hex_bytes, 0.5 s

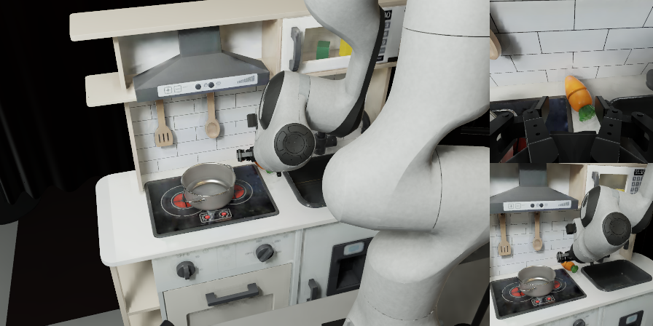R 37 665 929, -13 62 78, 98 -1 17, 54. Camera 738, 0 60 80, 100 1 0

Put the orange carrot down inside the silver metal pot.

7D88809B683177A80C5CA
